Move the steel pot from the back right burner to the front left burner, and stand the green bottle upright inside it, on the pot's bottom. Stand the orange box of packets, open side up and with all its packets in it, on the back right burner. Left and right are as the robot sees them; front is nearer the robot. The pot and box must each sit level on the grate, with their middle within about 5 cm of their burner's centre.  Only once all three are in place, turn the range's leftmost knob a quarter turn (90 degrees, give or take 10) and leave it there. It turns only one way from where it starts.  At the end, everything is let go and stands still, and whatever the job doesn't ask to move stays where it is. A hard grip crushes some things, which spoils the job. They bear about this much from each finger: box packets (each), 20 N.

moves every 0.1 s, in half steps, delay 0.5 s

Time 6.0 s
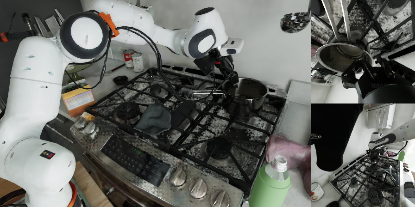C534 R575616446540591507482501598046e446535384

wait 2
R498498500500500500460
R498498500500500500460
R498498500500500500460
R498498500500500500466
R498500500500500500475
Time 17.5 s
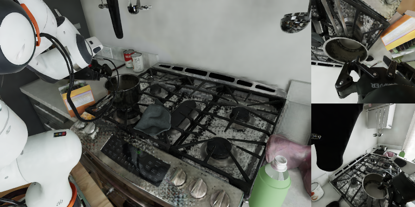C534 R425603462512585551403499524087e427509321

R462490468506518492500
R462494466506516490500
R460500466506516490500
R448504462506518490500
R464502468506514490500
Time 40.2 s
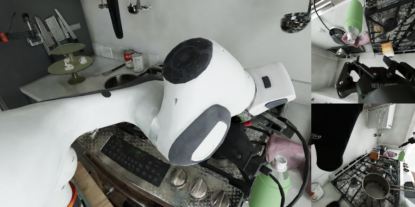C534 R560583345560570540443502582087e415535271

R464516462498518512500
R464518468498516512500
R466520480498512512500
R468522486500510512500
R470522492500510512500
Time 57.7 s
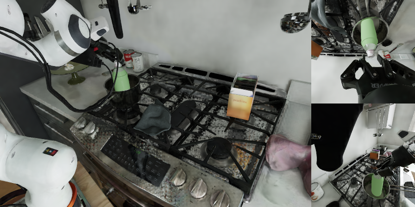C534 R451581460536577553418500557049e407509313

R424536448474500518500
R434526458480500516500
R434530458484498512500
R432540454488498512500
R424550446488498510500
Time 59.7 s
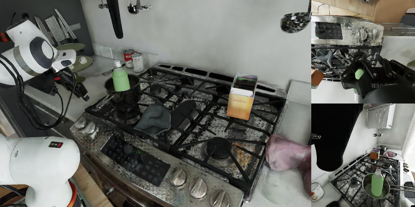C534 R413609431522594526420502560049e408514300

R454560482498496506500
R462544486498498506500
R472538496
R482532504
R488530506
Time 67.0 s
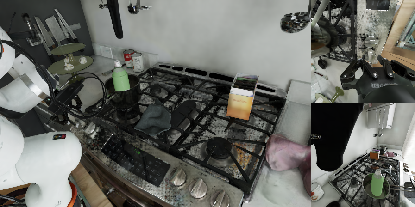C534 R402629424523594525446534423053e420511310

R480494502500496506500
R482500506500498506500
R484500506500498506500
R484500506500498506500
R484500506500498506500
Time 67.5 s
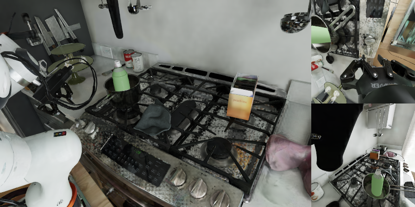C534 R399613419523594527446535423053e428517296

R486500508
R490500508
R494500508
R496502506
R498502504
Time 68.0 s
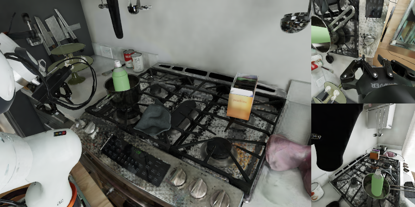C534 R398613419522594527446535423053e429518295

hold
hold
hold
hold
hold
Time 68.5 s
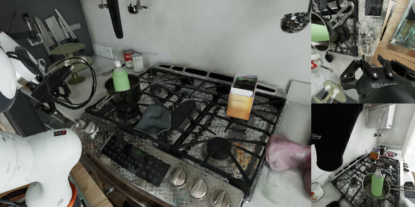C534 R397613419520594527446534423053e429517296

hold
hold
hold
hold
hold
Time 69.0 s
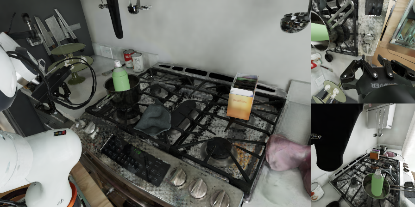C534 R397613420520594527446534423053e429517296

hold
hold
hold
hold
hold
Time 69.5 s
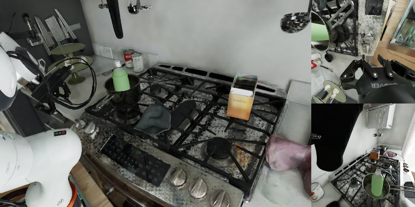C534 R397613420520594527446534423053e429517296

done
